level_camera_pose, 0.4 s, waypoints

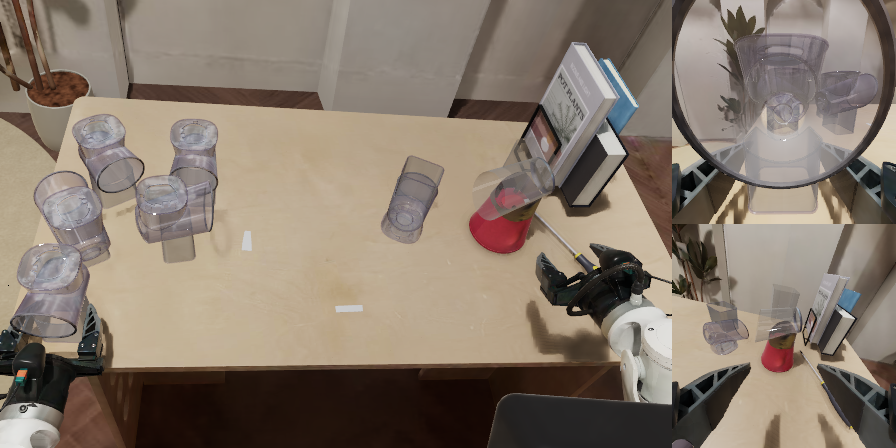R 464 683 538, -11 37 92, 97 -18 18, 85. L -289 811 443, -4 6 100, 100 0 4, 69. Camera 851, 11 77 63, 99 -14 0
R616671385489537592597482518085 L428703361496506600600500504069

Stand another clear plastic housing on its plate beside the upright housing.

L440691359497505600600500503028
